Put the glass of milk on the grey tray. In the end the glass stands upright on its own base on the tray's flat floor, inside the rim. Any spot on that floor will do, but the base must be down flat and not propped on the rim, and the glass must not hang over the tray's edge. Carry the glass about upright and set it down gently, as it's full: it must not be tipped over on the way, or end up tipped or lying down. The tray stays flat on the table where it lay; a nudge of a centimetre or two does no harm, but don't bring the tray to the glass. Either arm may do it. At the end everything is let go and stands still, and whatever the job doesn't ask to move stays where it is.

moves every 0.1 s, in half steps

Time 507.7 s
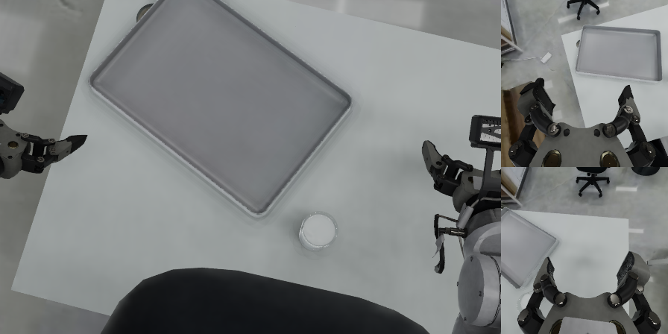C578 R575707302503556583600504494121e558704180 L429704314538560570588501452121e408692195

R486504485500496500500
R472508470502492500500
R457514453502486500500
R451520446500480500500
R454520448500482498500
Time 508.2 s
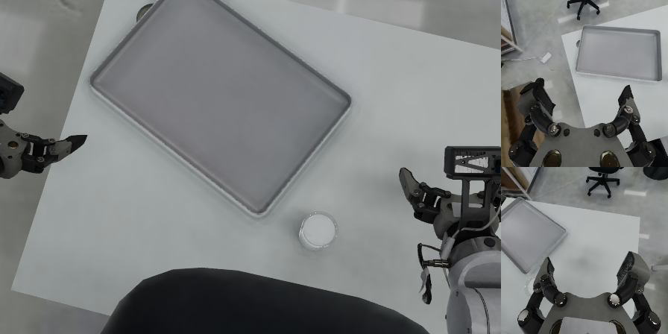C578 R566709294495555583600504504121e557703170 L429704314538560570588501452121e408692195

R458518447501482498500
R453518444501478498500
R457522445500478498500
R458520447502478500500
R455520445502478500500
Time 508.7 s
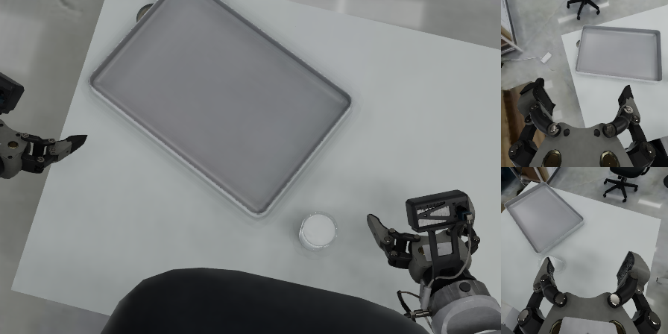C578 R554713281478552582597502525121e558695153 L429704314538560570588501452121e408692195

R458522449500478498500
R456522449500478498500
R454522450502480500500
R452524448502480500500
R453526452500482500500
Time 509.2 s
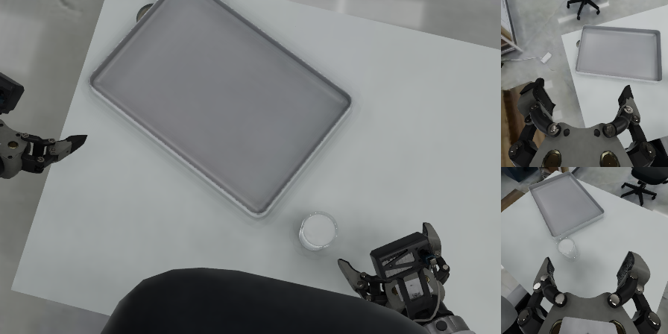C578 R544718270465551579591501541121e559687142 L429704314538560570588501452121e408692195

R455524462498486500500
R461520469498488500500
R467516475500490502500
R474516480500494500500
R482512486
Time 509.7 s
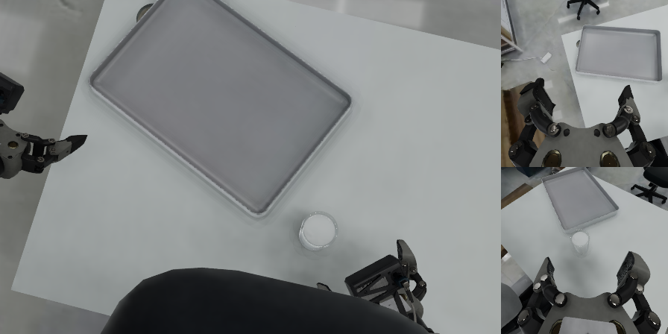C578 R536722263458550575587500549121e560683137 L429704314538560570588501452121e408692195

R483510492
R484510496
R484512496
R484512496
R484512496
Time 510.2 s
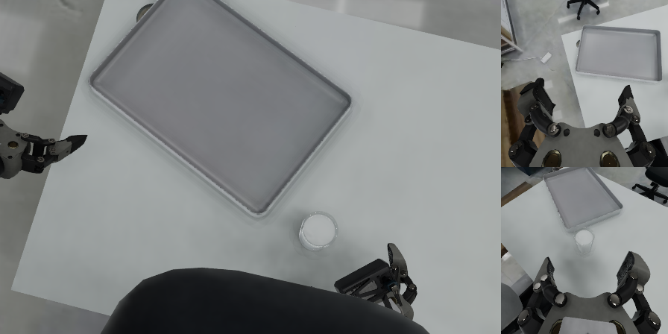C578 R533724262458551575587500549121e559682136 L429704314538560570588501452121e408692195

R485512498
R489508499
R492502500
R496500499
R496500499
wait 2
R492512510
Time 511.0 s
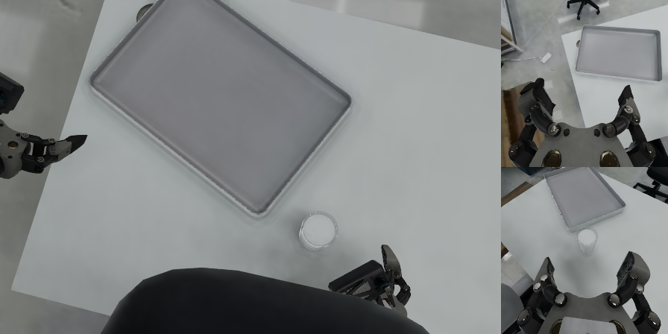C578 R531726262458551575587500549121e558683137 L429704314538560570588501452121e408692195

R486524520
R480540534500498502495
R477546541500498502495
R484536533
R485528529500500500488
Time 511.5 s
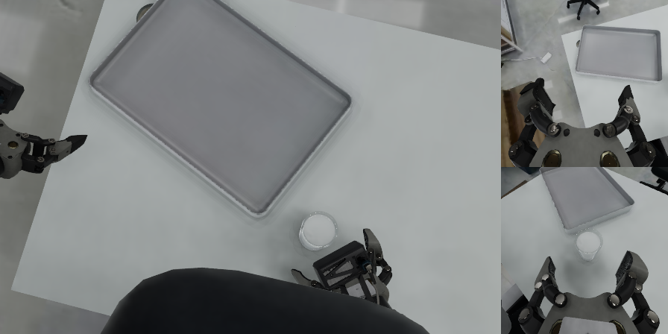C578 R527735269457551575587501550115e557690144 L429704314538560570588501452121e408692195

R485526529500500500489
R486524526500500502493
R489518521
R492516517
R494510510
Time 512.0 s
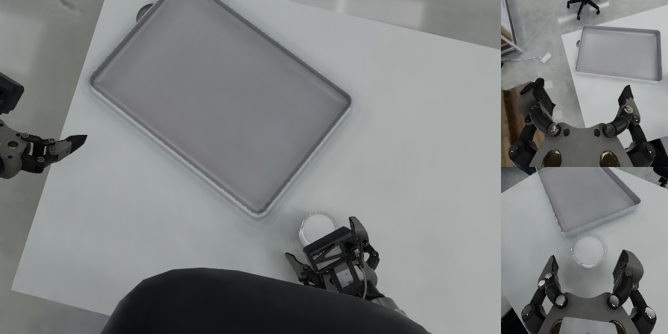C578 R525740274457551575587501550107e555694149 L429704314538560570588501452121e408692195

R494506510500500500489
R494508510500500500489
R493508512500500500493
R494508510
R493508512
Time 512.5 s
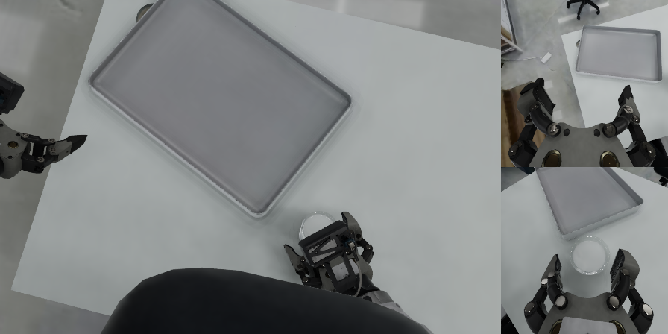C578 R523741276457550575587501550097e555695151 L429704314538560570588501452121e408692195

R496506507
R497502505
hold
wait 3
R502500501500500500491
R505500505500500500491
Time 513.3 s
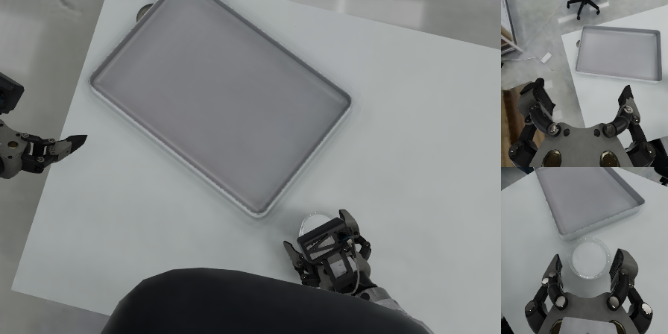C578 R523742277457550575587501550091e554696153 L429704314538560570588501452121e408692195

R505500505500500500460
R505500503500500500460
R504502499500500498460
R504502499500500498460
R504502499500500500460
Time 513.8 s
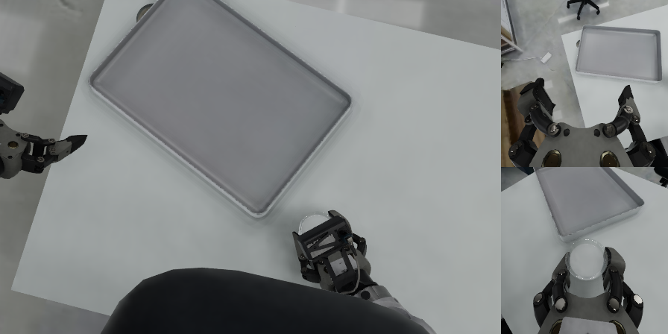C578 R523742278456550575587501550058e555696153 L429704314538560570588501452121e408692195

R502502500500500500460
hold
R502490500
R502476500
R501454504
R498434509
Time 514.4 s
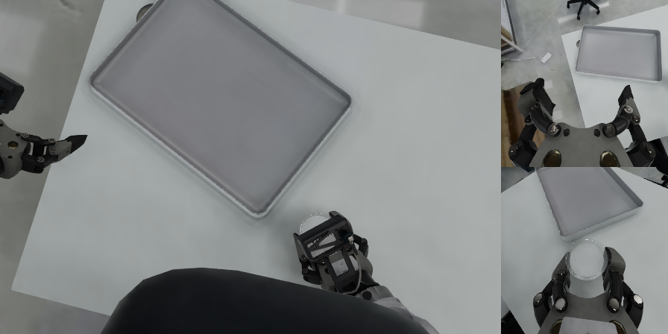C578 R523738277457552573587501550058e554696153 L429704314538560570588501452121e408692195

R495434514
R494444516
R495466514
R496478509
R497488505
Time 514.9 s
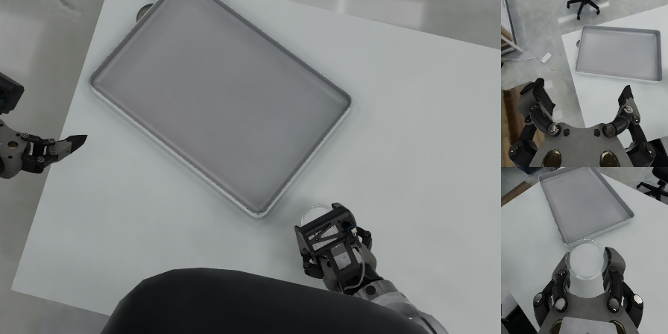C578 R523731279457552574587501550058e554696153 L429704314538560570588501452121e408692195

R495488503
R497490503
R497490503
R497492503
R497494503
hold
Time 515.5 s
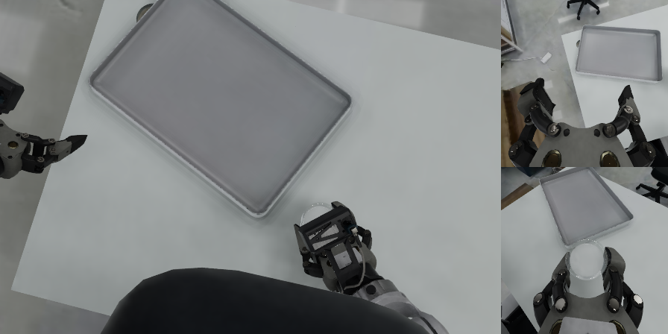C578 R523730279457551574587501550058e553697154 L429704314538560570588501452121e408692195

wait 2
R490498517
R479496532
R467498550
R462498561
R466496554
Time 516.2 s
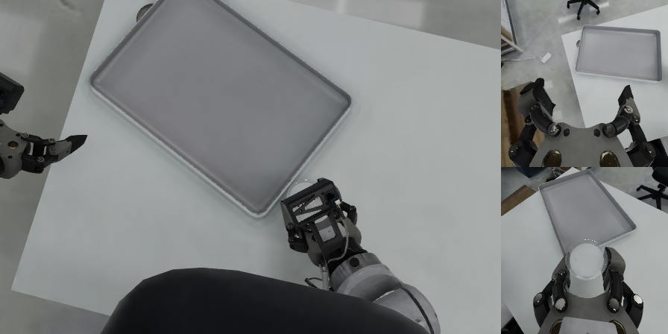C578 R517729289457551575587501550058e550701164 L429704314538560570588501452121e408692195

R464496554
R461502559
R457502567
R473500542
R473502540
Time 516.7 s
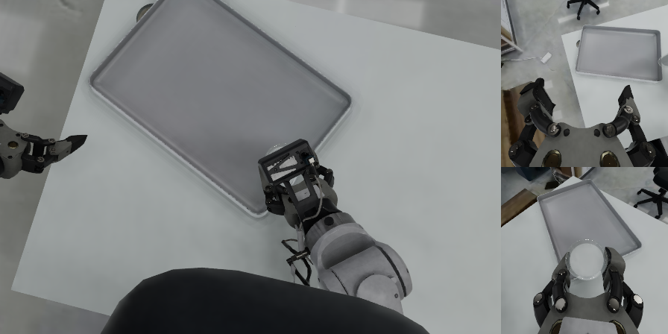C578 R510729301456550575587501550058e545704176 L429704314538560570588501452121e408692195

R468508551
R456506565
R471502540
R472508538
R469520549
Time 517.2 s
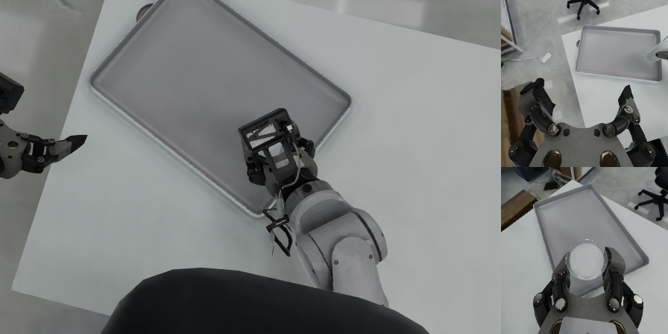C578 R503730312457550575587501549058e541705188 L429704314538560570588501452121e408692195

R464520554
R472510538
R482518525
R486526520
R487528516
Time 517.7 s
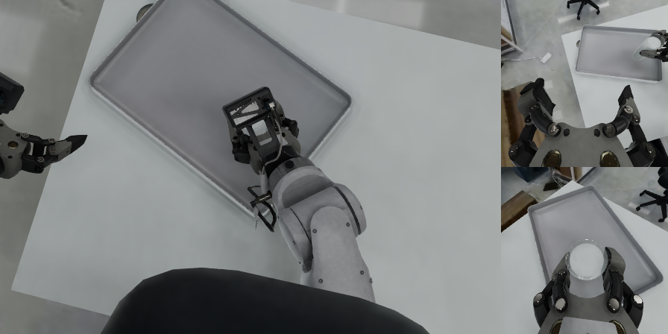C578 R497736322457550575587501549058e539704197 L429704314538560570588501452121e408692195

R489522513
R490518511
R493514506
R495514503
R496514501e514500507
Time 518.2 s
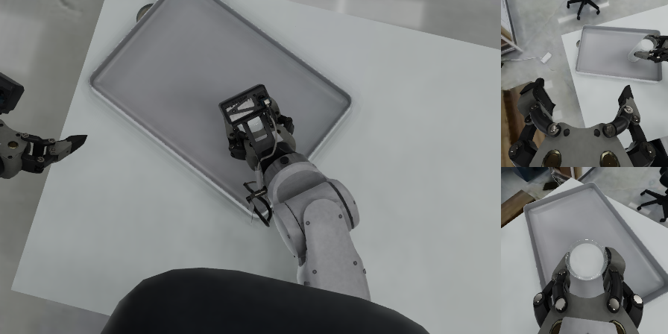C578 R496739324457550575587502549058e539704200 L429704314538560570588501452121e408692195

R498518500e516502506
R500518500
R500514498
R500508498
R500508498
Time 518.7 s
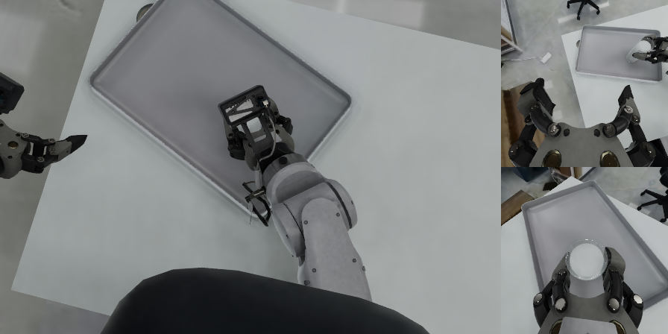C578 R496741324456550575587501550058e541704201 L429704314538560570588501452121e408692195

R500506498
R500506498
R499508496
R499506496
R500506498
R500504498
R500504498
R501504498
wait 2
R500502498500500498530
R500502498500500498530
R500502500500500500526
R502498501500500502508
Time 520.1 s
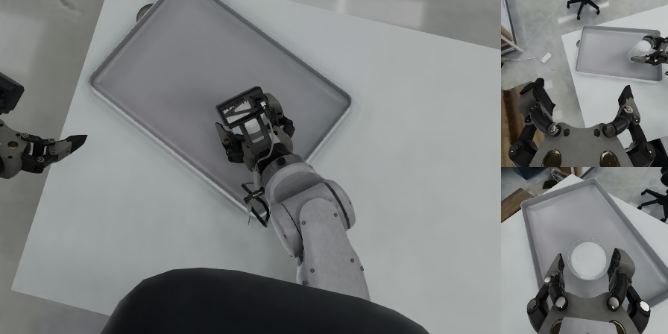C578 R495742324457551575587501550086e541704201 L429704314538560570588501452121e408692195

R502498501
R503496503
R503496503
R511488485500502500534
R519478468500502500534
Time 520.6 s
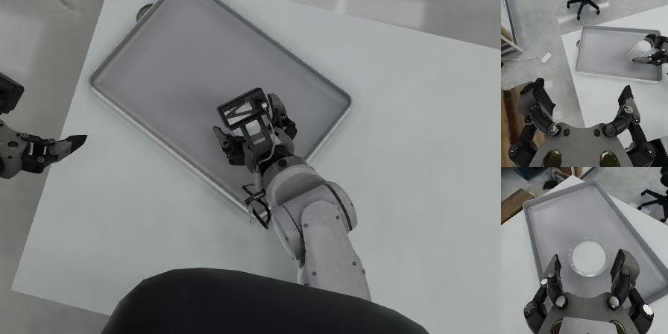C578 R496741323456550575587501550098e541704200 L429704314538560570588501452121e408692195

R531462445500500500523
R540450430500500500505
R543432432
R539424434
R528426456
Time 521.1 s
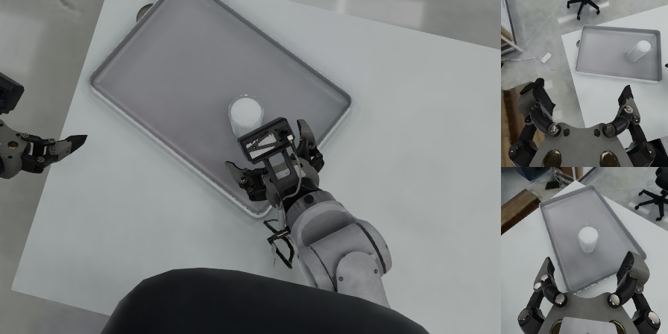C578 R504725307456551574587501550120e544705184 L429704314538560570588501452121e408692195

R518438475
R510464491
R506486499
R504500499
hold
R504500501
R504500501
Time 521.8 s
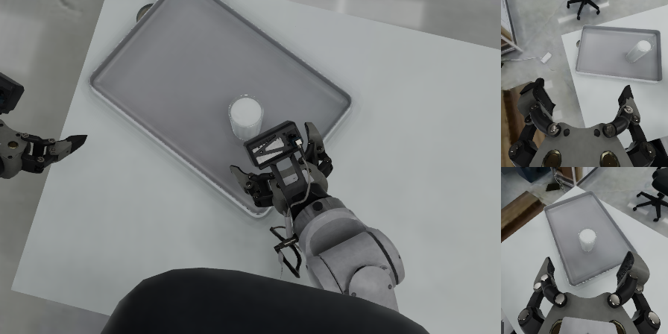C578 R505719304457550575587501550120e545705182 L429704314538560570588501452121e408692195

hold
hold
hold
hold
hold
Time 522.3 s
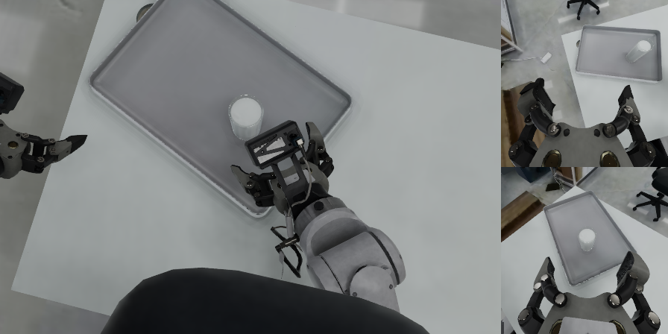C578 R506719304457551575587501550120e545705182 L429704314538560570588501452121e408692195

hold
hold
hold
hold
hold
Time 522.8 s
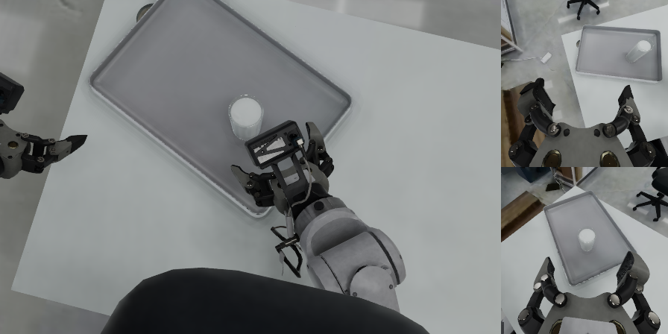C578 R506719304457551575587501550120e545705182 L429704314538560570588501452121e408692195

hold
hold
hold
hold
hold
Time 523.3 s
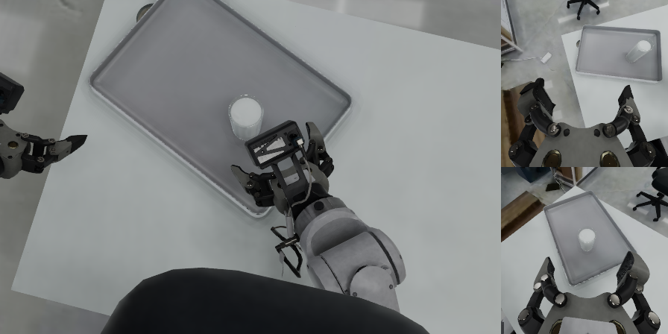C578 R506719304457551575587501550120e545705182 L429704314538560570588501452121e408692195

done
